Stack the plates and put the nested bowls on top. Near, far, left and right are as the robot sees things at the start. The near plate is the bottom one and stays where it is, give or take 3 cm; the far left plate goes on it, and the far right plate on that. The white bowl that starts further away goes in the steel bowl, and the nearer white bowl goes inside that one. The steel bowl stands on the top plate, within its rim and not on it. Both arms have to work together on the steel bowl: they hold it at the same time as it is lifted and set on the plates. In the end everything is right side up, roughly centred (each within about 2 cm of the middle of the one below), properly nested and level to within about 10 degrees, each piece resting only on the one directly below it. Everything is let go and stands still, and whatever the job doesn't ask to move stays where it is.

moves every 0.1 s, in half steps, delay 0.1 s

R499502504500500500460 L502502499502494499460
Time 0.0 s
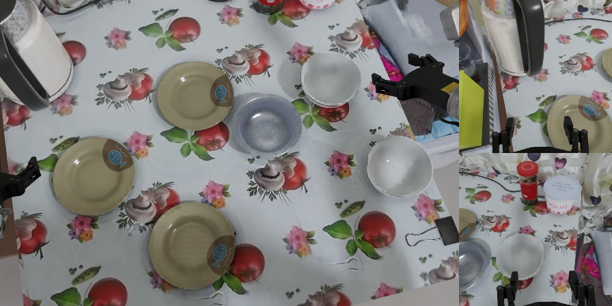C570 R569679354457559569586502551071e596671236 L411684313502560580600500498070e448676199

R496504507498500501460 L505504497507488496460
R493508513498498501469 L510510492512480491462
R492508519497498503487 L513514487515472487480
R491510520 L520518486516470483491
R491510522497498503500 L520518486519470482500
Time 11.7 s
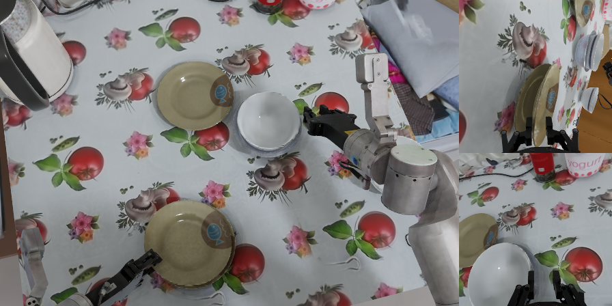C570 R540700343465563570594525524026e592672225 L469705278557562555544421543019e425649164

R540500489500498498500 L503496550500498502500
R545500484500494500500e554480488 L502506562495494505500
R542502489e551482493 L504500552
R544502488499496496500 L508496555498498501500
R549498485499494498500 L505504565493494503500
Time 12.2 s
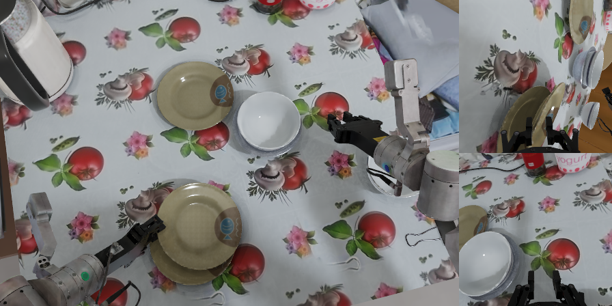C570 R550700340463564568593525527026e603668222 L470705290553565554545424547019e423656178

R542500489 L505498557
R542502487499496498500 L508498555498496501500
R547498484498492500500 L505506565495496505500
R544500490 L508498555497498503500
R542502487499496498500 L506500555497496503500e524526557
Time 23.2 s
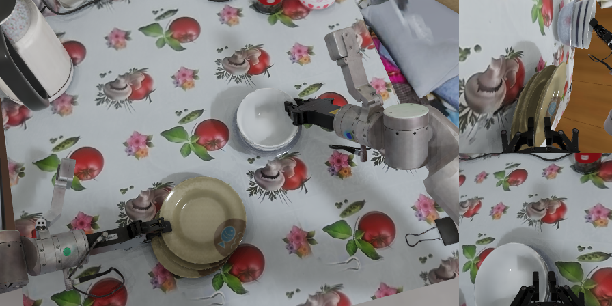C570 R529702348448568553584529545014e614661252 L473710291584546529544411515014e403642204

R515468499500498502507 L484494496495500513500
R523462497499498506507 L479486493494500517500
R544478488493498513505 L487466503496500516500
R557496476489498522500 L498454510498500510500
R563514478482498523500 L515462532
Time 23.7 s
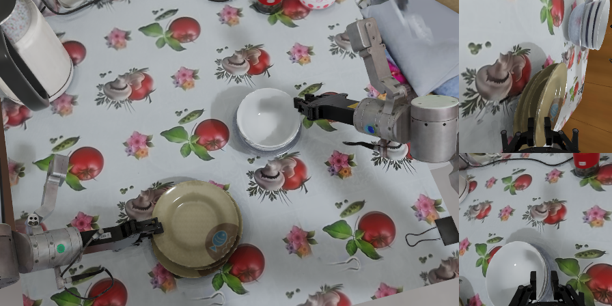C570 R534695346441564549580538546020e618658251 L469707290578557526553418520014e401638204

R555524478477496521500 L523480551502498500500
R540522487473498520494 L536488564503498495500e516528547
R529522490473498520494 L538496566503498495500e519530552
R515510499485500513500 L523500542
R512508503483500510500 L525498543503498497500
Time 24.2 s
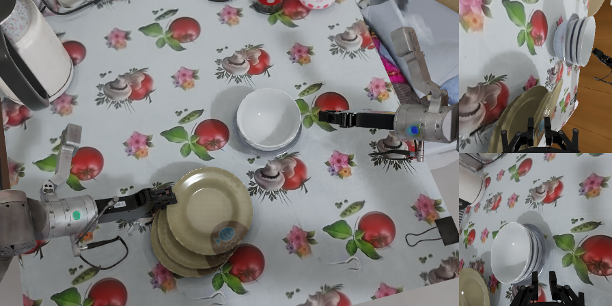C570 R544700341427560534569563536015e625653249 L476703303578556528552417519014e404643213

R505510497475498517500 L530502554503496495500
R503508503483500510500e507484524 L527498541503498495500
R500508502483500512500e505484530 L525502541501498496500
R502512500476498515500 L532504555501498494500
R503510505483498510500 L528500539501498494500
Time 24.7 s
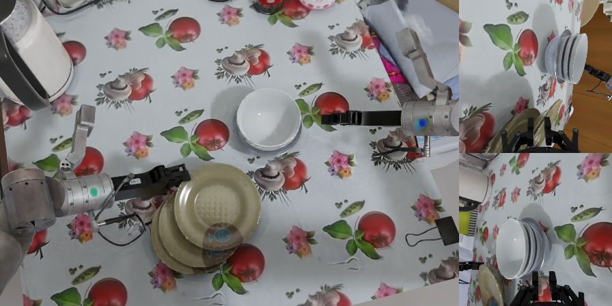C570 R544703340420556522560576525015e625651253 L482703314579553531549415519014e409648220

R497504505483500512500 L528502539501498494500
R494508501478500515500e496488536 L530508548503496495500e523510540
R493508503483500512500e500482535 L530502538503498495500e518506535
R501508506486498507500 L522508528501498496500
R499504506486498509500 L522508528501498494500
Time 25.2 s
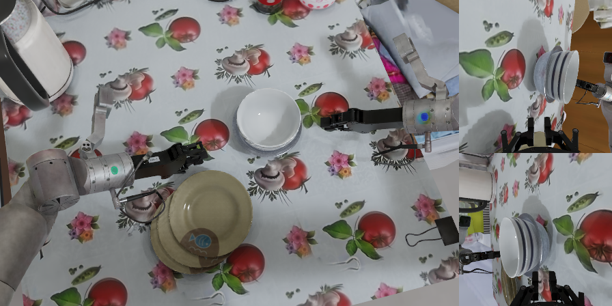C570 R544705339414549512550586511015e624649260 L489704324581548533545412518014e414651229

R495504505488500507500 L523508524501498494500
R493502504490500506500e500486525 L518506521
R491500502492500506500e504480526 L514506518501498496500
R501502504 L509502512
R501500504498500501500 L506504508
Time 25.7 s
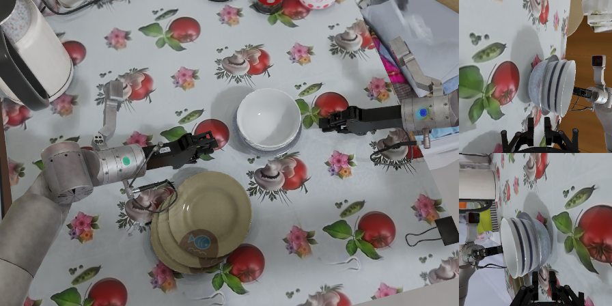C570 R543707339411545507545589502015e623647265 L493706329582545535541411518014e419653233

R497500503495500503500 L508504508502498499500
R495502503495500505500e500486518 L510506509
R494500501495500505500e503482521 L511508507501498496500e502496509
R503502503496498501500 L509506506e502496511
R501498506 L505506505
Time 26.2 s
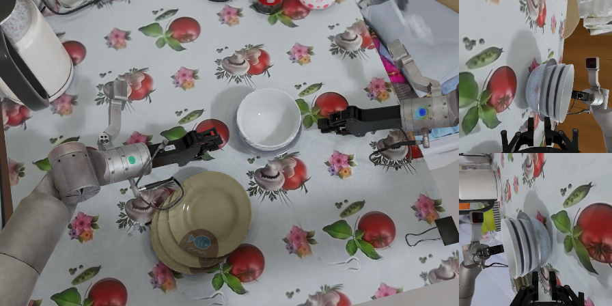C570 R543707339410543505542591498015e622645268 L495706330583542537539409517014e420654235

R497498503 L503502505
R494498501
R494498499
hold
hold
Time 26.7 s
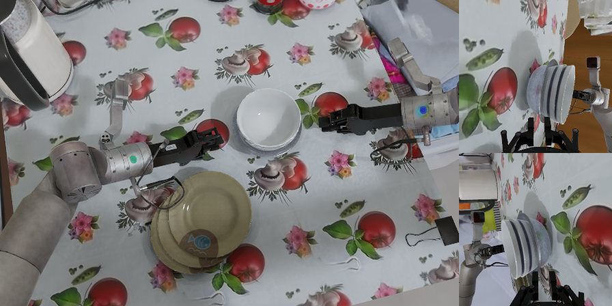C570 R543707340409542504542591498015e622645269 L495707331583543537539410517014e421654235

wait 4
R487506501 L511506505
R475512502 L522512509
R463516501 L536516515
R456518502 L541518518
R465512502e489500514 L532512512
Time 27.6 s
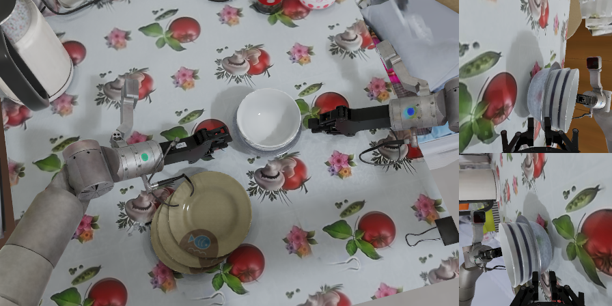C570 R537710340410542504542591498015e619647270 L500710333582543537539410517014e424655238

R477508501e497492514 L520506509
R491504502500500498494 L511504507500500498495
R495500505500502498494 L509502504500500498495
R495500503 L507502504
R496500501 L505500503
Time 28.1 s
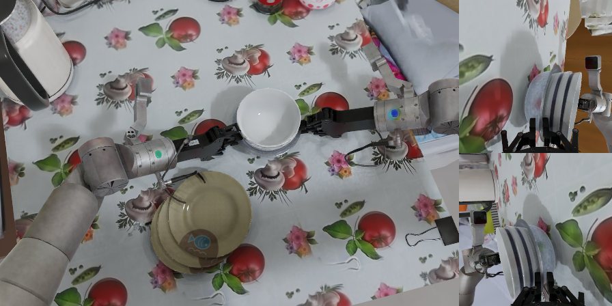C570 R533711340410543505542590498008e617647272 L505711335583542537538409517009e428656241

R496500499500500500493e502488511 L504498501500500500492
R496500499500500502493e504486511 L504498501500500500492
hold
R502498500
R502490500 L502490499
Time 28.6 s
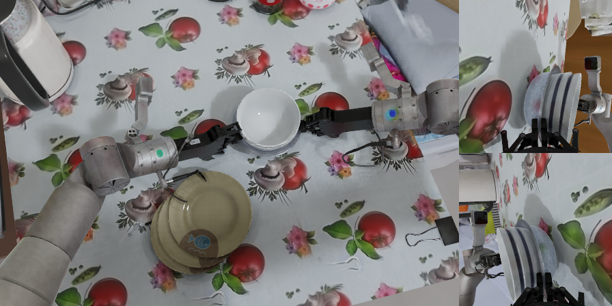C570 R532711340409542505542591497004e618645274 L505711335583542537538409517004e428656241

R502482500 L502482499
R500464500 L500464500
R500454502 L500454500
R500458502e522474503 L500458502
R501468502e517474506 L500468502
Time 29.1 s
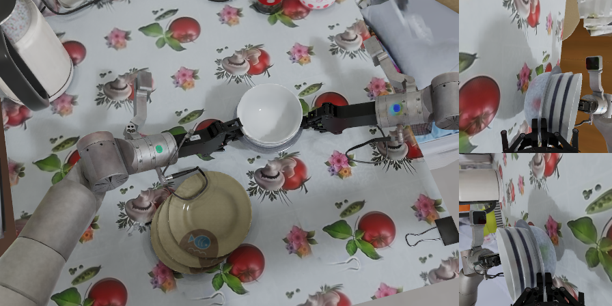C570 R532706340410543504543590497004e621643273 L506706335583543537539410518004e426655240

R501480502 L500480502
R499490504 L500488502
R500496502 L500494502
R500496502 L500494502
R500496502 L500494502
R500496502 L500494502
R500496502 L500496502
R500496502 L500496502
hold
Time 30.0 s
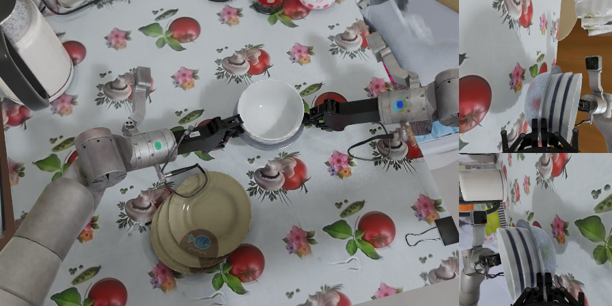C570 R532703340409542504542591497004e623640274 L506703335583542537539409517004e424655239

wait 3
R494500492 L492500490
R486500482500498500497 L487500478500498500497
R474502461500494500497 L475502457500496500497
R465502447500494498497 L467502441500494500497
R477504460 L478504456
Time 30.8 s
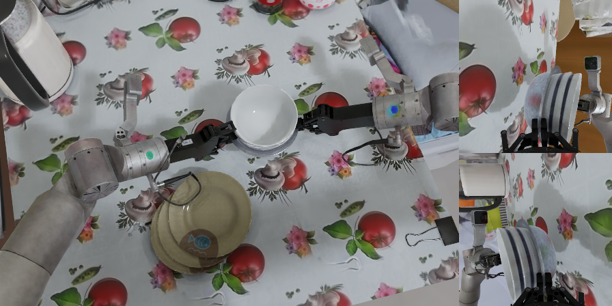C570 R527701334409542503542591499004e624640272 L500701329582541540537409518004e420654232

R477504458498494500497 L478504454498496501497
R469502449498494500498 L470502444498494501497
R472504454500494500498 L473504450e478498445
R472504452500494500497 L473504448500496500497e480496444
R465504447498494500498 L467504441500494500497
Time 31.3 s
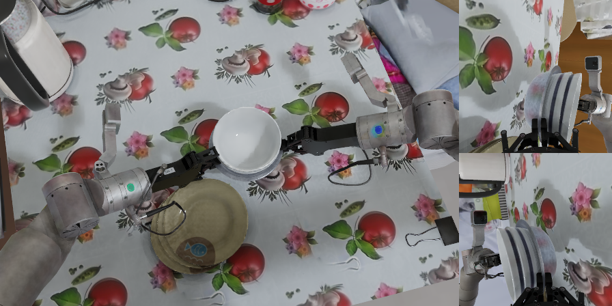C570 R521701325409542499542591501004e625641270 L495701319580542543537409519004e413652220

R472504454498494500497 L473506448
R472504454498494500498 L473506450498496501497
R465504447500492500498 L466504443500494502497
R470504454500494500498 L473506450500494502497
R470504452498494500498 L471506448498494501497
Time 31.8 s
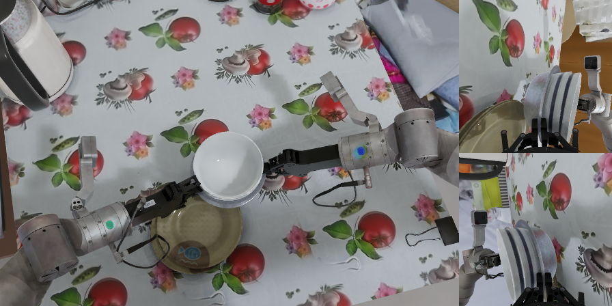C570 R513701314409542495542591503004e625642268 L487701306578541547536409521004e406646207

R463504446498494500498 L464504442498494501497
R470504454498494500498 L471506450
R475510459 L477512458500496502497e492476465
R476512463500496500498 L477514460e493478468
R478514464 L478516462
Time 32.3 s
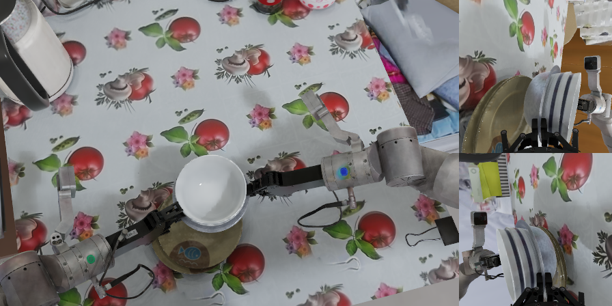C570 R505702304410542491542591505004e624644267 L480701295576541550535409522004e402638198

R485510476498496500497 L486512474498498501497
R490514481 L492518482
R491518486 L493520486
R493520486 L493522488
R493516486 L495520488
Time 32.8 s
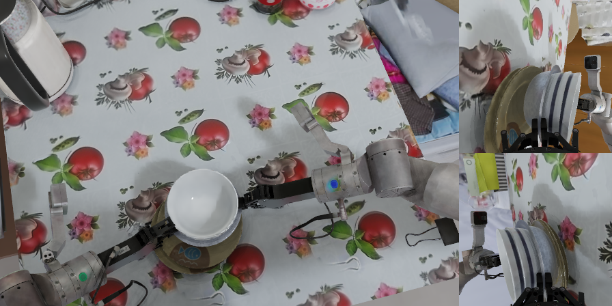C570 R502704300410542489542591505004e623646267 L477704290575542551535409523004e401635195

R495514488 L494518490
R496512491 L496514493
R497512493 L497514493
R499514494 L499518496
R499518494 L499520496
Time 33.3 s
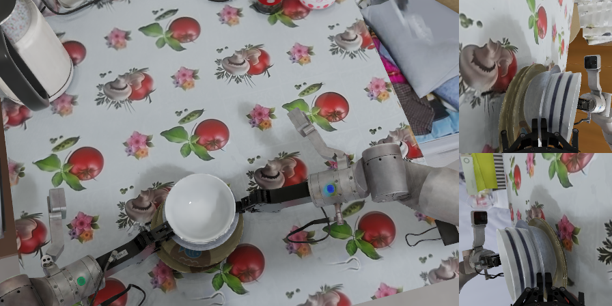C570 R501706299410541489541591505004e622647266 L476706289575541551535409523004e401636194

R500516492 L499518494
R500516490 L502516492
R500516490 L502516492
R500516490 L502516492
R500516490 L502516492
R500516490 L502516490
R503516488 L502516490
R503516488 L502516490
R503516488499498496514 L500516490498500501514
R505516489499498496507 L498516489498500501507
R512512491 L493512484
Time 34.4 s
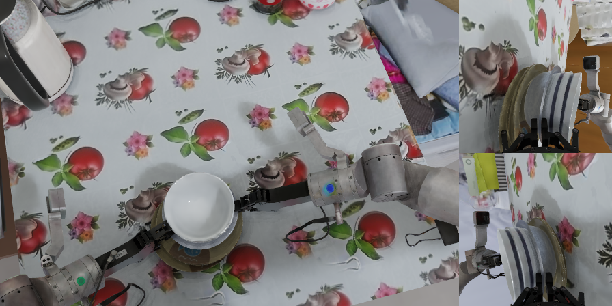C570 R501707299409541490540591505008e622647266 L476707290575541552534409522007e401636194

R518508492 L490506481
R536492496499500498521 L475488476498500501521
R547476501499500496521 L466472471498500501521
R546468505501500496513 L463468473497500503514
R540470503 L469470474
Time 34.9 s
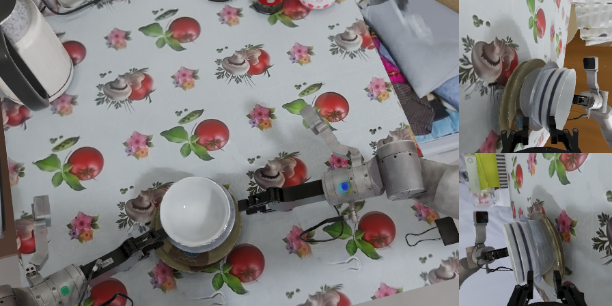C570 R508701299410541489541591505030e626643265 L470701285575541552534409523030e399628192

R526486502 L481486483
R513502499 L494502492
R505506497 L499506496
R503506497 L499506496
R503508497 L499506496
R505508497 L499506496
R502506499 L499506496
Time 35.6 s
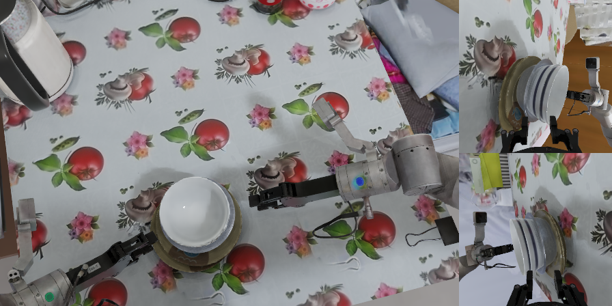C570 R511699299410542489541591506030e630640265 L468699283575542551534409524030e397622191

R502504499 L499504498
hold
hold
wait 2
R495506513501500496471 L493498494
R490514524500500492471 L486496490
